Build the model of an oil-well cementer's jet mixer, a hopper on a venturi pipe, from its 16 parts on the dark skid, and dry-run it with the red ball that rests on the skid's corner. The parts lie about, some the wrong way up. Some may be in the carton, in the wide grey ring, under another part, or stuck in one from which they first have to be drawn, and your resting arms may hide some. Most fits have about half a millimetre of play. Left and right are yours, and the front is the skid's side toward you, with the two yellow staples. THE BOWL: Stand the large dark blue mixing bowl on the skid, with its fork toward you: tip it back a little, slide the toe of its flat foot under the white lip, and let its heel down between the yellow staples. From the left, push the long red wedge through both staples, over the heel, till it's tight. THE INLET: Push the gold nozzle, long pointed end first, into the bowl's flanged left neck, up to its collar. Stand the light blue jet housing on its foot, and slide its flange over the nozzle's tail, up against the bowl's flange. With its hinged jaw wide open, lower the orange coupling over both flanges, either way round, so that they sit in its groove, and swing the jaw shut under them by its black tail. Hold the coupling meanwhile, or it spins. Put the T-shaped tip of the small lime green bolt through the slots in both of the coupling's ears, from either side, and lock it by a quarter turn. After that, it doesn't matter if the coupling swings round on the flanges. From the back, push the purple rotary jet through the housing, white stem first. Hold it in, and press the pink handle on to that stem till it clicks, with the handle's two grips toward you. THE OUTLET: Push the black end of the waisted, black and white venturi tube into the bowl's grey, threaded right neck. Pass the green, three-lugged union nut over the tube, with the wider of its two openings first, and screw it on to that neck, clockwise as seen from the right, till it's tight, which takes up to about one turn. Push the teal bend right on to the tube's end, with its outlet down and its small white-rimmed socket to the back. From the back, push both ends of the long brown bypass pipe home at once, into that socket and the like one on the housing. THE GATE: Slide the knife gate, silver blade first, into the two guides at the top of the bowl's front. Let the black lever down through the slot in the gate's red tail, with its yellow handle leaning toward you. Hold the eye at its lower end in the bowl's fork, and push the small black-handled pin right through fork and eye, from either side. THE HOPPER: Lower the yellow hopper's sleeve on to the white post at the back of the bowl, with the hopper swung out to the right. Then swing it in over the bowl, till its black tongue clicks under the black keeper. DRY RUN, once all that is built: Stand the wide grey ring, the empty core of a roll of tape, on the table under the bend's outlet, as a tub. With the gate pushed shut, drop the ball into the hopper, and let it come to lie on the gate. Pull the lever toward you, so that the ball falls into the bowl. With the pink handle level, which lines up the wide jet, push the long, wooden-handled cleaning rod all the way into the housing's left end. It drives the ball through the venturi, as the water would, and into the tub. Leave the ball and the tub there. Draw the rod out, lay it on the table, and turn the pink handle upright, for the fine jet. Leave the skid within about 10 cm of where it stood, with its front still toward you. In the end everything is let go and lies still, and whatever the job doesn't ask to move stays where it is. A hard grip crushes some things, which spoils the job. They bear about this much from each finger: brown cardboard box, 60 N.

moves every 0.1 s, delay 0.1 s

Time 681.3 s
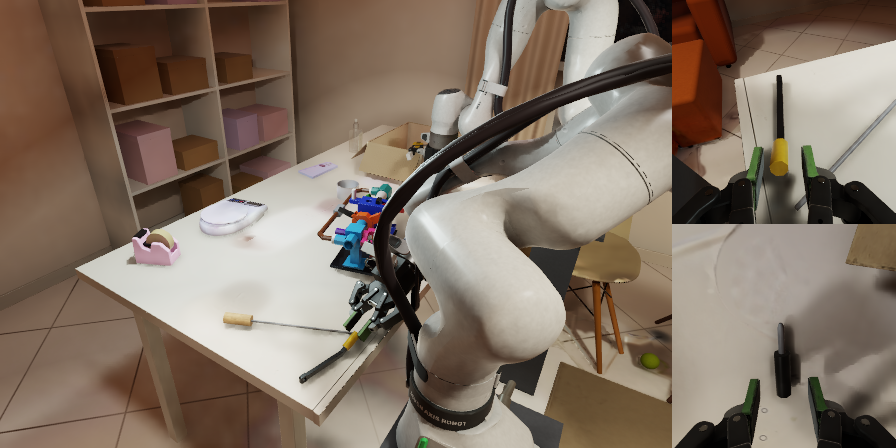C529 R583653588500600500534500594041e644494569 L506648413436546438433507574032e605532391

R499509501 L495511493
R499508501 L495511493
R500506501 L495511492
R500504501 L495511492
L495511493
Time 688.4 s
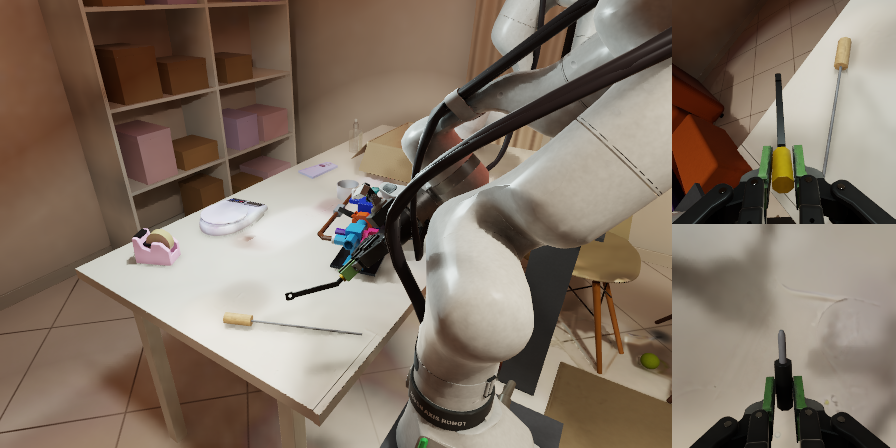C529 R572643569468593517492479597014e649492565 L502620425427553457486549586017e593509370

R456503452521469522490e476507480 L506472515482519482490
R456501447519472520490 L506471517483519482490e530524476
R463502448516476516490 L505468519483519484490
R473505455515480512490 L503463522485520486490
R478507462516482510490 L502459525486522487490e552550482
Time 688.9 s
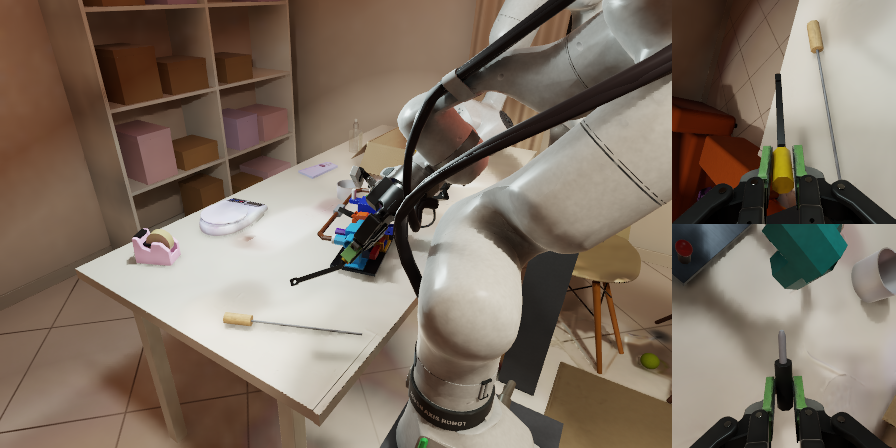C529 R561641557442578526471451582014e645493560 L503614429432562461515564575017e590506364

R480508463517483509490 L502458525486522487490
R481509462518483507490 L503459525486522487490
R482510462519484507490 L505461524486521485490e516518495
R482511462520485506490 L508464524485520483490
R482512462521487506490 L509465524485520482490
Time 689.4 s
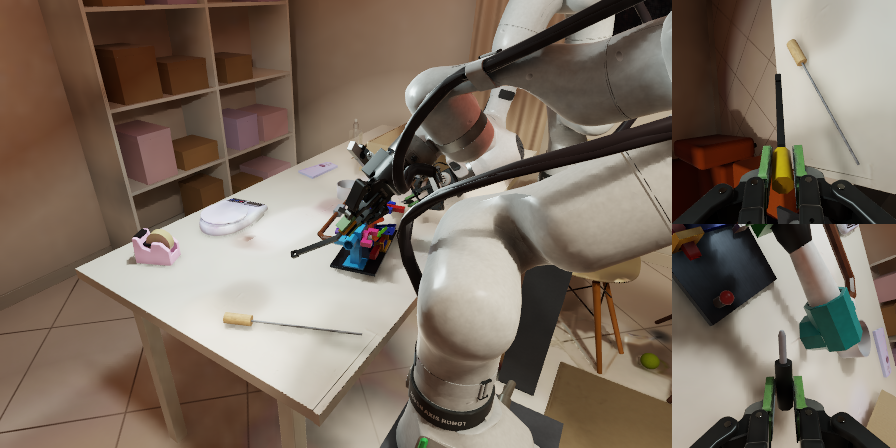C529 R551639545425559530466426558014e640496554 L501600437433567468545571554017e601516359

R482513462522488506490 L510467524485520482490e501501506
R482514462522489506490 L511470525485521482490e500500509
R482515462523489505490 L512472527485521482490
R482516462523490505490 L511473529485521482490
R481516462523490505490 L512475530485522482490e496496519
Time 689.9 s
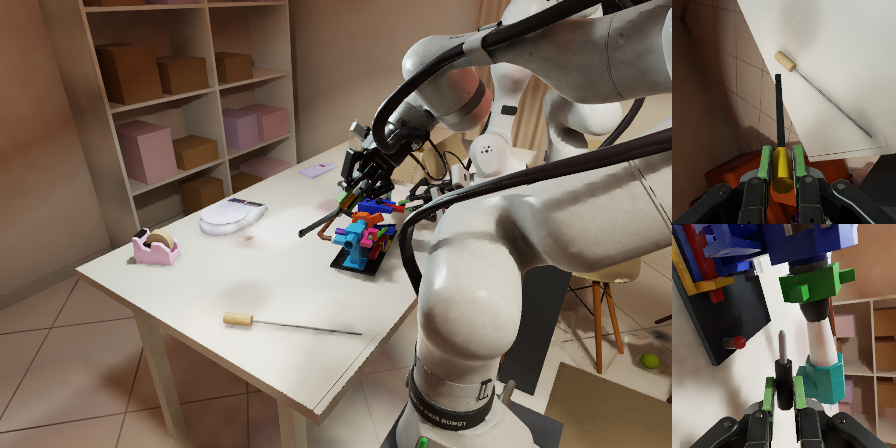C529 R544637534414539532470409529014e630501547 L501589444437572472567569527017e600515360

R487518471516493503490 L512479533485523482490e495496522
R493519480509496500490 L511481534485523483490
R498518489504499498490 L512483536486524484490
R499515494502500498490 L515487537486524484490e491493523
R501513495 L516490539486525484490e490494524
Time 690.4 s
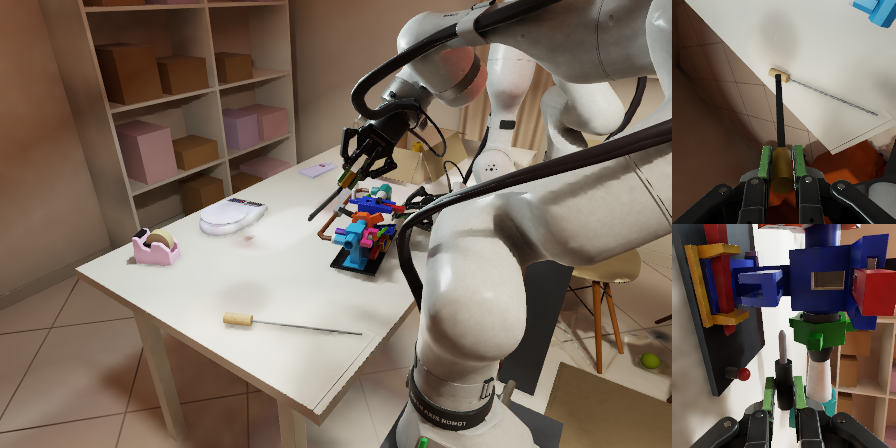C529 R540638527410529533473404511014e623507541 L502582453441577476580560496017e597512364

R501513494 L516492540487526485490
R502512495 L516495542487527486490
R501509497 L517497543488527486490e486492523
R500505499 L517498545488528486490e484491523
L516499547489528487490
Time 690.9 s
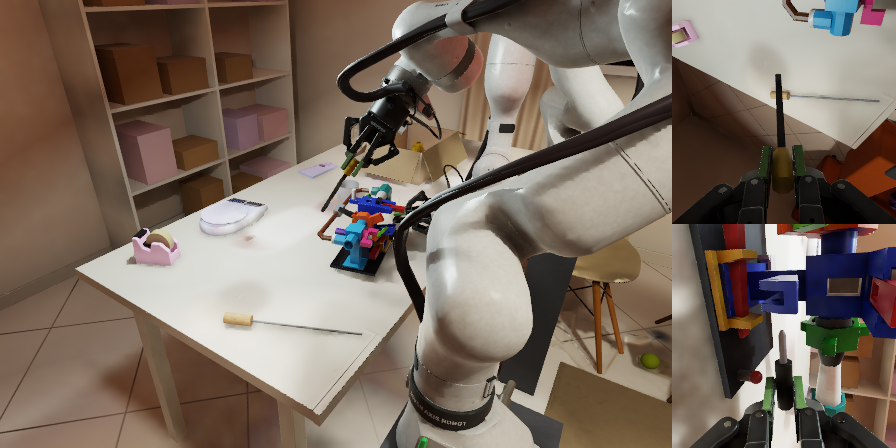C529 R540641525410530532472405510014e622509540 L505580464445581481581547464017e593509369

L516499548490529487490
R500498501 L517499548490529487490
L517499547490530488490e475487521
L516498547490530489490e474487522
L515497546490530490490
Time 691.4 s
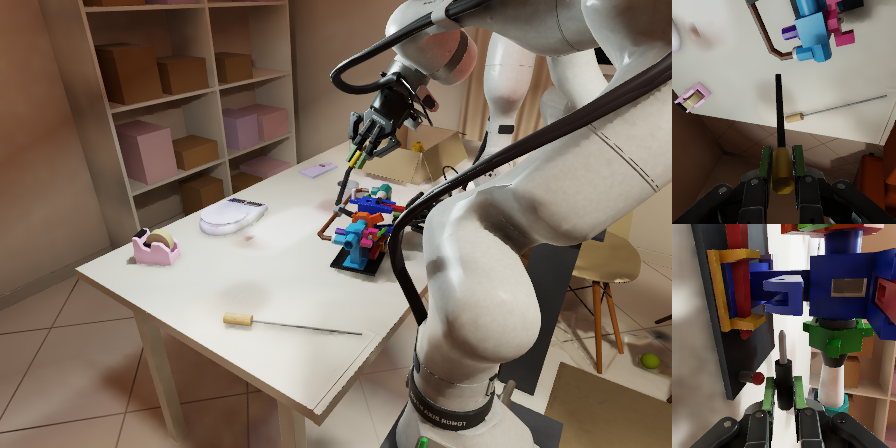C529 R540641525411530533472405510014e621510540 L508581477449585488569532435017e587505375

L515496545490531491490
L516495545490531492490
L517495545490531492490
L518495544491531492490
L518494544491532492490
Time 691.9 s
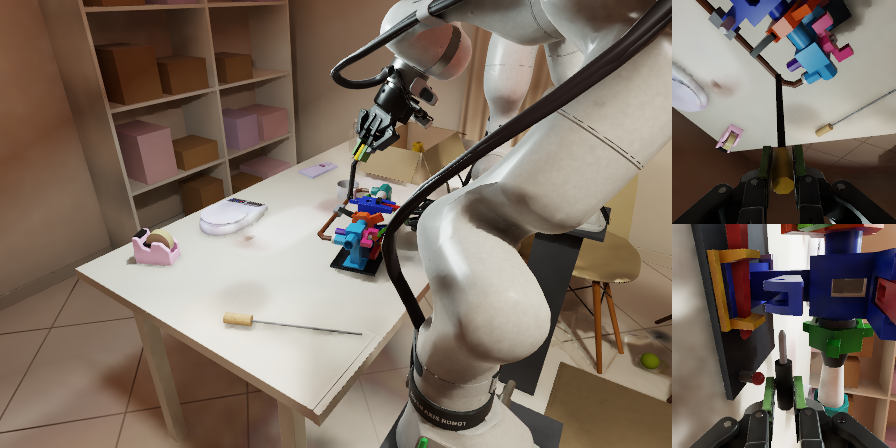C529 R540641525411530533472405510014e621510540 L512582490452588495545520413017e579502381

L518494543491532493490
L519494542491532493490
L520494539492532494490
L521495535492532495490
L524498527492532496490
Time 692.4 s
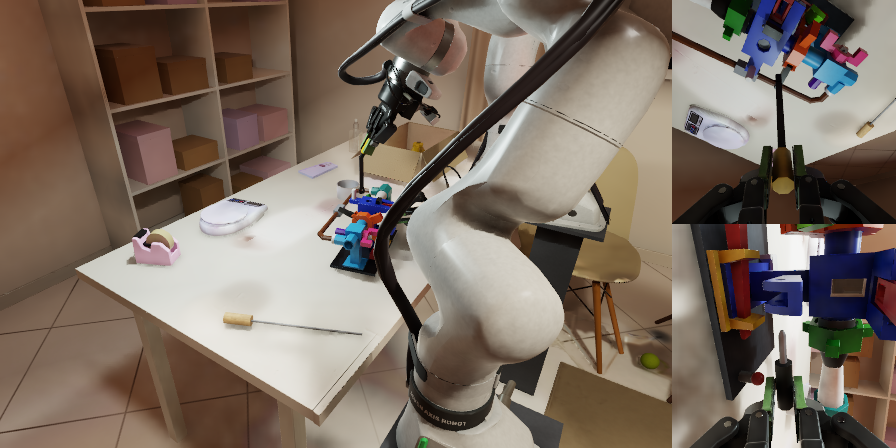C529 R540641525410530533472405510014e621510540 L516582501456590501517510402017e571500386

L527501520492533497490
L529504512492531497490
L528506506493528497490
L525507502494524498490
L520507500496519498490
